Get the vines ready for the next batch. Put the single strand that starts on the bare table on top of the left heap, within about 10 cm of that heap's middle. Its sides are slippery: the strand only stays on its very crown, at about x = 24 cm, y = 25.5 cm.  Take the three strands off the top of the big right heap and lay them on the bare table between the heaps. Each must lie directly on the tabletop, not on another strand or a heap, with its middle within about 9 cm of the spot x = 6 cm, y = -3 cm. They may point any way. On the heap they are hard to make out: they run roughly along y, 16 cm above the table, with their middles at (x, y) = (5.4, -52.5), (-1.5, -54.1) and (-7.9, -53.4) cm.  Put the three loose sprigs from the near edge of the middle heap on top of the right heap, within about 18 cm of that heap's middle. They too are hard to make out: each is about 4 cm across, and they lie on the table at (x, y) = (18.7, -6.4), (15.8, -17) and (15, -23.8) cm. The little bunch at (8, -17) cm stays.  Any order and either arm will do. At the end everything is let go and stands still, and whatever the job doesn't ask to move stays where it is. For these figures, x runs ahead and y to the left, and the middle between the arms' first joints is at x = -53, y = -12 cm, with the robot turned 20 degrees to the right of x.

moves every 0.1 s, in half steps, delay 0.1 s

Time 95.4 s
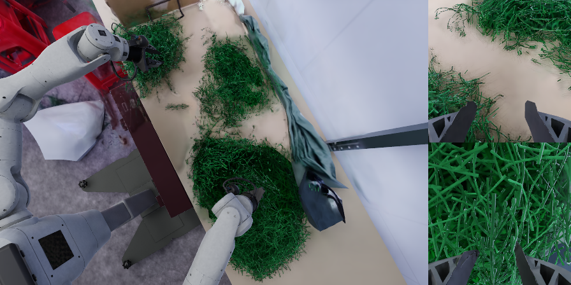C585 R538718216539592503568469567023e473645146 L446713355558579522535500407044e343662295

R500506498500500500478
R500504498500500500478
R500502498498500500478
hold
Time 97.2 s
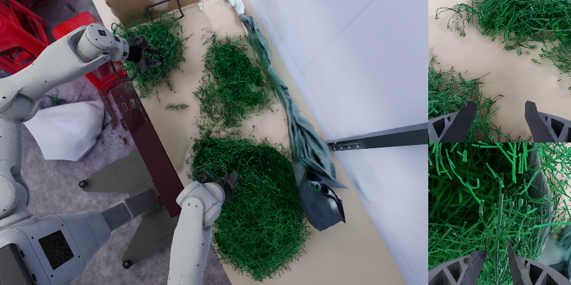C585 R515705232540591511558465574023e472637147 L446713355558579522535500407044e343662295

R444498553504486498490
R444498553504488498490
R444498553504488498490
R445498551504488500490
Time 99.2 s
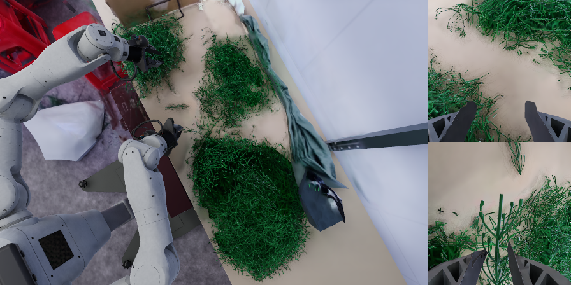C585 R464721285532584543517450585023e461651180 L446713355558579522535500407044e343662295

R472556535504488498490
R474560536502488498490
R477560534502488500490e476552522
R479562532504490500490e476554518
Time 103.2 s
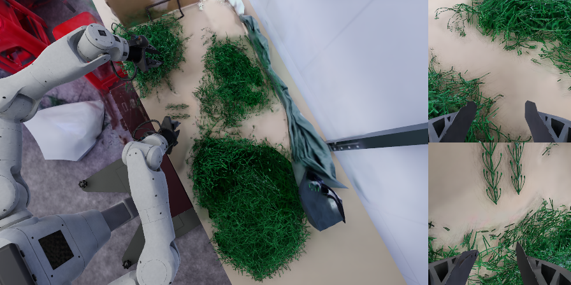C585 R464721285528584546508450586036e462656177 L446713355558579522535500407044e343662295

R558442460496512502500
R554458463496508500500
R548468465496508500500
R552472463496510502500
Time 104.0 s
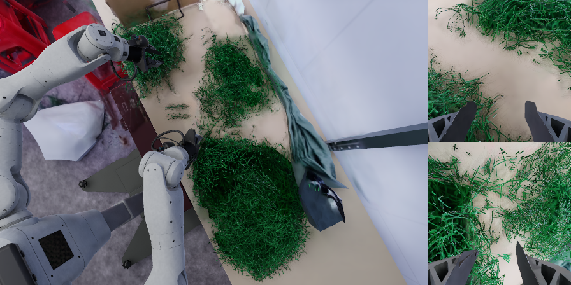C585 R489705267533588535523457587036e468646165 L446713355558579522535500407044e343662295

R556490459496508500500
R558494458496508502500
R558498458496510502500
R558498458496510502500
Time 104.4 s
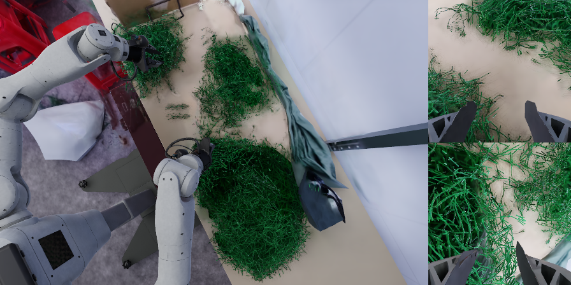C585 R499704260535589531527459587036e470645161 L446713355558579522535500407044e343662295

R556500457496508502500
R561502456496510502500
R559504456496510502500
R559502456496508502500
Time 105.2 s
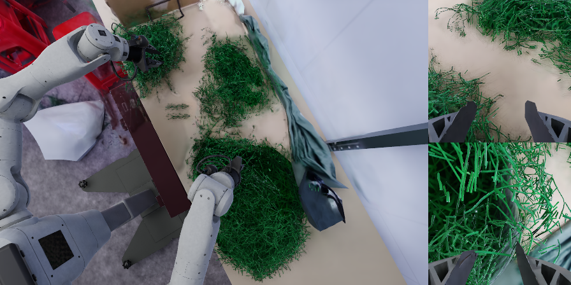C585 R524704241537591521539465585036e472644154 L446713355558579522535500407044e343662295

R555502457496508502500
R535502473496506500500
R526500480498504500500
R528500481498504502500
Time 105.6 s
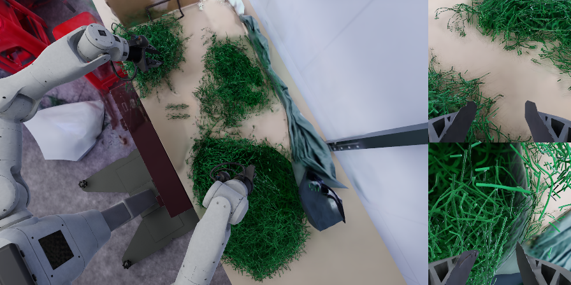C585 R532704235537591517542467584036e472644153 L446713355558579522535500407044e343662295

R528500479
R522502484498504500500
R515502487
R513502491
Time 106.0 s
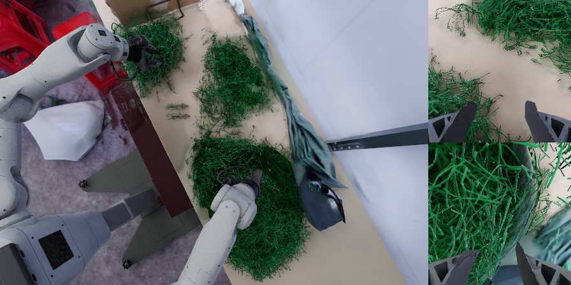C585 R537704231537592515545468583036e472644154 L446713355558579522535500407044e343662295

R511502493498502500500e497488506
R511502493e497488508
R513498491
R511500491
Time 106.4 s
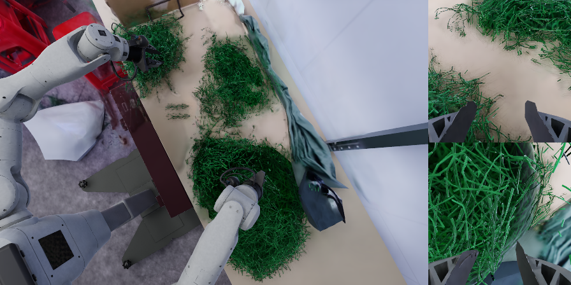C585 R539705230538592514546469583036e471643155 L446713355558579522535500407044e343662295

R509502495500502502500
R504502496
hold
hold
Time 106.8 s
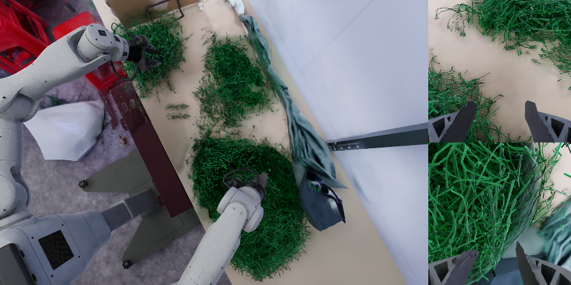C585 R541704229537592513547469583036e471643155 L446713355558579522535500407044e343662295

hold
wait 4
R508520503500498500513
R514536505500498500513
R510530501498500500507
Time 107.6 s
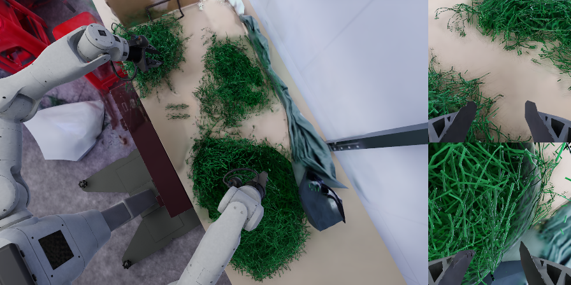C585 R542708230537592514546469583048e471644156 L446713355558579522535500407044e343662295

R510524501
R512524503
R510526499500498500500
R510520499
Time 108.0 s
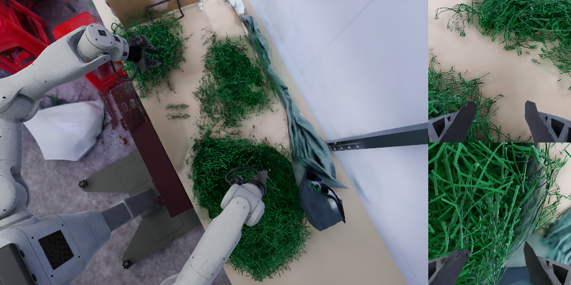C585 R543713230537592514545470584048e471647159 L446713355558579522535500407044e343662295

R508514499
R506512501
R506512501
R506512501
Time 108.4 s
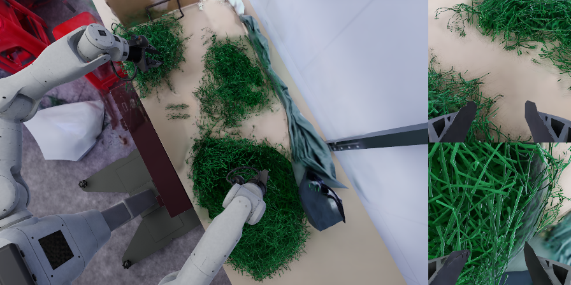C585 R544716231537592514545469584048e470649160 L446713355558579522535500407044e343662295

R506512501
R506508501
R504504498
hold
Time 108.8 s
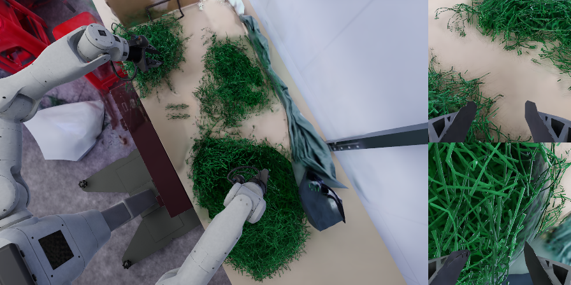C585 R545718231537592514545469584048e470650161 L446713355558579522535500407044e343662295

hold
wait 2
R502502498500500500460
R502504498500500500460
R502504500500500500465
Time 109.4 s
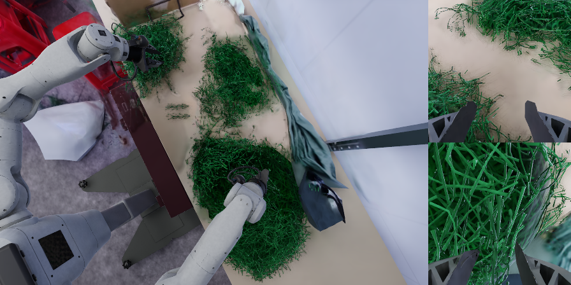C585 R545718231537592514545469584023e470650161 L446713355558579522535500407044e343662295

R500504500500500500478
R500502502500498500478
R500500502500498500478
hold
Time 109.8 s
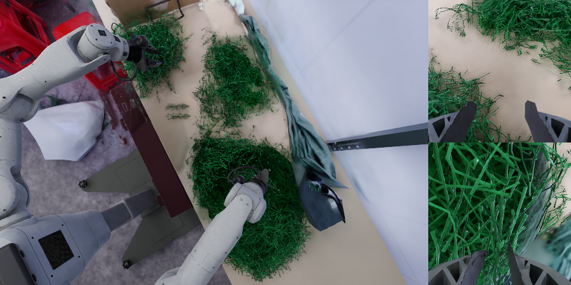C585 R545718231537592514544470584023e470650161 L446713355558579522535500407044e343662295

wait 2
R490476497
R480454494
R462432502
R442426514504496498490
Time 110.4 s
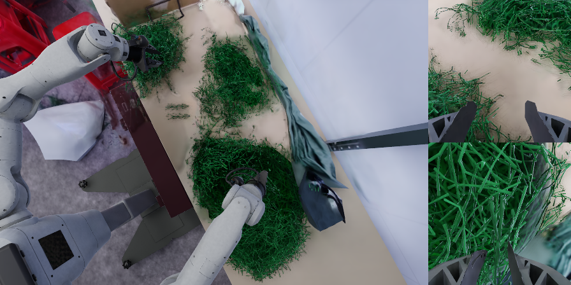C585 R541711230536592513545470584023e471647157 L446713355558579522535500407044e343662295

R435450530506492499490
R436476536504490498490
R440492534502492500490
R442492536504492500490
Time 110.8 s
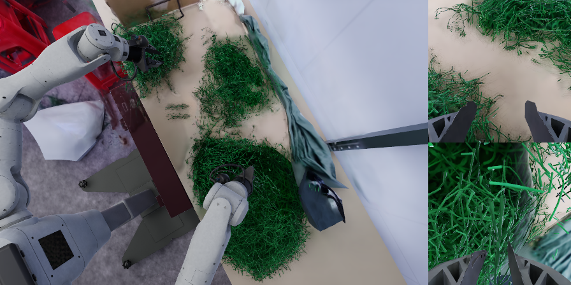C585 R528705236536591517540468586023e472643152 L446713355558579522535500407044e343662295

R440492538504492498490
R444494537504492498490
R444494537504492500490
R440494540504492500490
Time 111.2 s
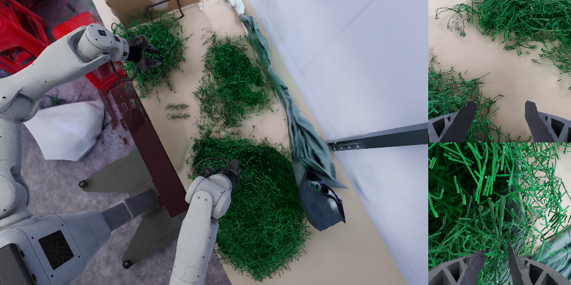C585 R518705242536591521536466587023e472642152 L446713355558579522535500407044e343662295

R442494538504492498490
R442494538504492498490
R440494540504492498490
R442494538504492500490
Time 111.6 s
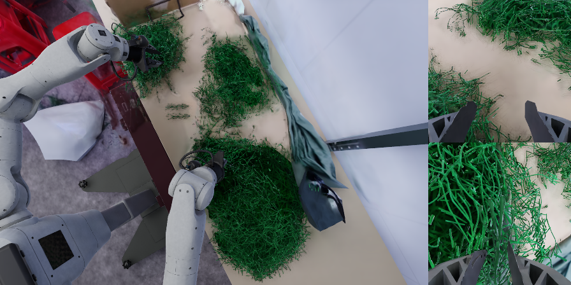C585 R505705251535590525531463588023e471642155 L446713355558579522535500407044e343662295

R442498538504490500490
R440504540504490498490
R442506538502492498490
R444510537502492500490
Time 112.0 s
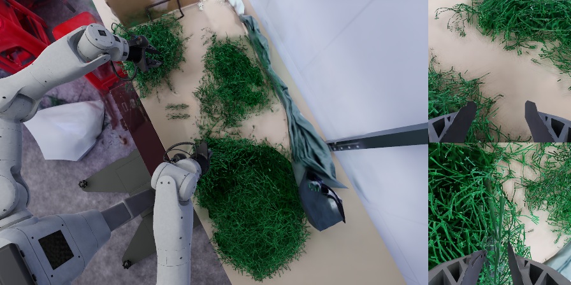C585 R493705258534589529525461589022e470642160 L446713355558579522535500407044e343662295

R442514538504492500490
R444516537504492500490
R446522537504490500490
R448528539504490498490
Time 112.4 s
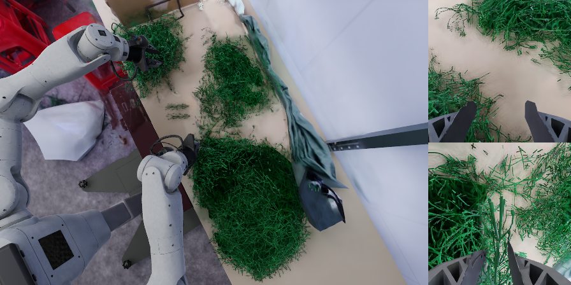C585 R482709266532588534520459589022e468644165 L446713355558579522535500406044e343662295

R450528535504492498490
R453534531502492500490
R454542534502490500490
R459542532502492500490
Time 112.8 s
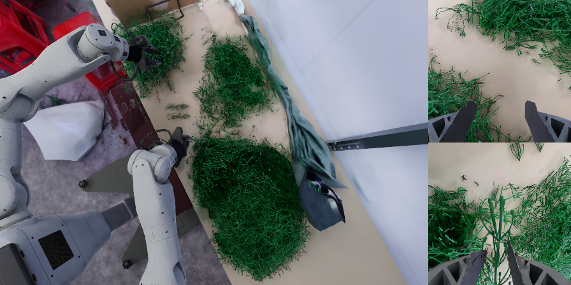C585 R472716274531587538513456589022e466649171 L446713355558579522535500406044e343662295

R463544528502494500490
R465550531504492500490
R467550527504492500490
R471554525502492500490
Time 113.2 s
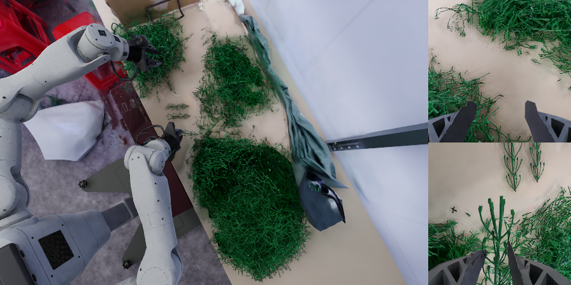C585 R466724280529586542509454588022e464654176 L446713355558579522535500406044e343662295

R471558527502492498490
R474558523502494500490
R476558522502494500490e480548516
R482558522502494500490e481548514
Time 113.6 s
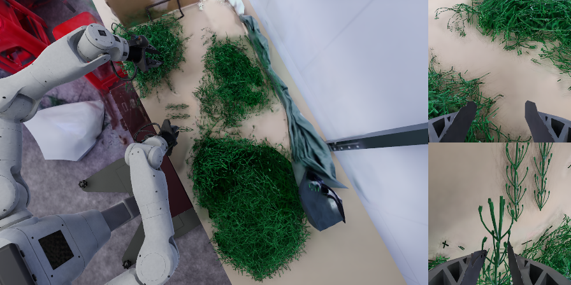C585 R460735285527585545503452588022e460661180 L446713355558579522535500406044e343662295

R478556520502494502490
R489534511
R491530507500498500490
R491528511502496500490
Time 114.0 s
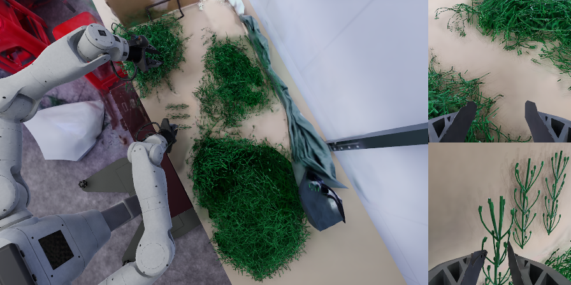C585 R457745289525584548500451587022e456668183 L446713355558579522535500406044e343662295

R491528509
R495522508
R495518508500498500490
R495514506
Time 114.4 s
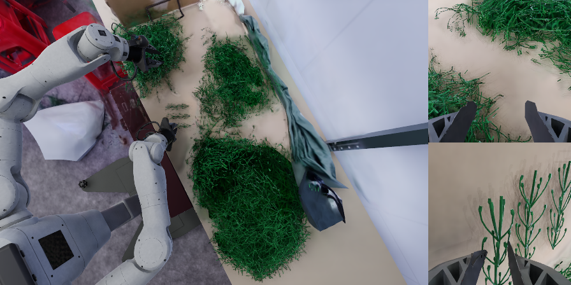C585 R455750291524584549498450587022e454671184 L446713355558579522535500406044e343662295

R496512504502498500490
R496512504
R498512502
R498510504
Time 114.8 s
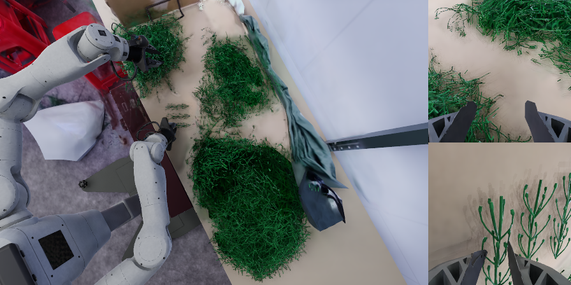C585 R454753292524584549498450586022e453672185 L446713355558579522535500406044e343662295

R496508504
R498504502
hold
hold
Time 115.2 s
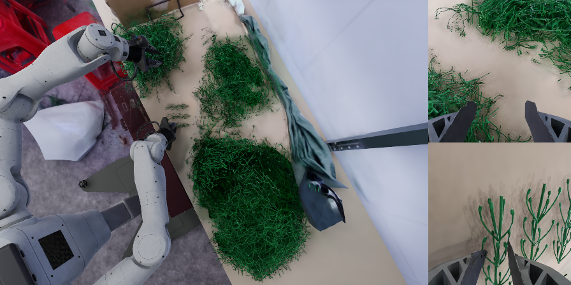C585 R454754292524584549498450586022e452673185 L446713355558579522535500406044e343662295

hold
R500498500500498498515
R500498500500498498515
R500498500500500500511
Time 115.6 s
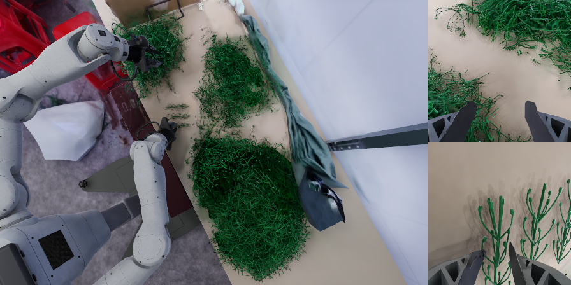C585 R454754292524583550497450586030e452673185 L446713355558579522535500406044e343662295

hold
hold
hold
R495478487 L502504496500500500521
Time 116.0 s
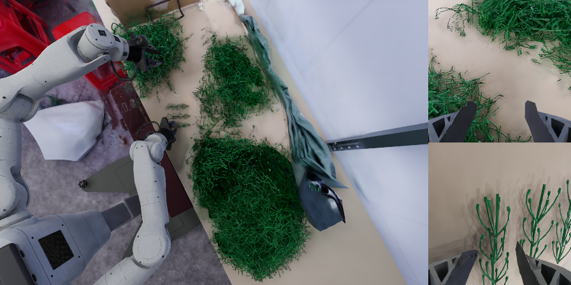C585 R454754292524583550497450586036e453672185 L446713355558579522535500406044e343662295

R488456475 L507508491500502500521
R489442469 L512512485500502500511
R489440465502502500500 L512514485
R493444465 L512514485
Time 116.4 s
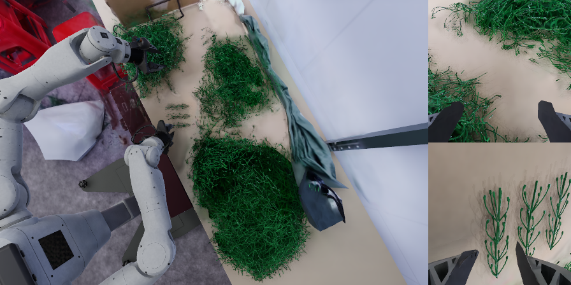C585 R452745286524584549498450586036e458668180 L448715353558579522535500406064e344662295

R498444464506504503500 L512514485
R508444459506508503500 L512514485500502500500e504492502
R508448459504508502500 L510514485e504490502
R508448461506508501500 L507508491
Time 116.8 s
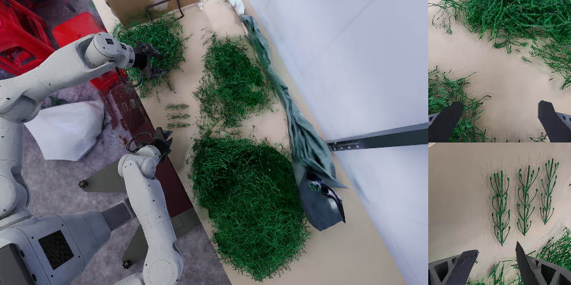C585 R453733277526582550503447585036e465663171 L450719350558579521534500406064e344663295

R512446457508508501500e523490450 L511508489500502500500
R512450457506508503500e521492452 L511512487
R512452457506510503500 L510514485
R515450455506510503500 L509516487
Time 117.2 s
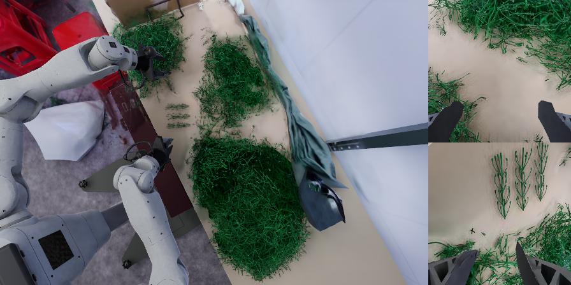C585 R456723268529581552509444582036e469659161 L452720348558579521534500406064e345663295

R516452457506508503500 L512514485
R521456454508510501500 L512512485500502502500
R523460448508510503500 L512512485e506492503
R523464450506510503500 L511512487e506490503
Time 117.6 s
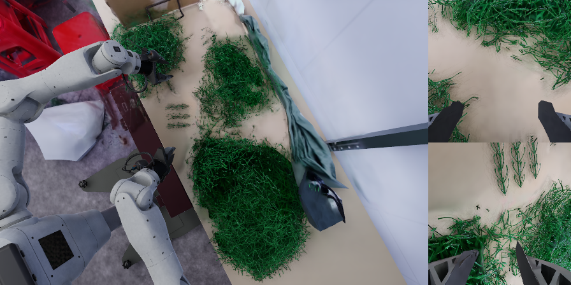C585 R460715259531579553515441579036e472657152 L454723346558579520533500406064e346664295

R529466451506510501500e506508442 L511508489500502500500
R529470447506510503500e502512436 L511508487
R527476448506510505500 L510512485
R531478449506510503500 L510514485500502500500
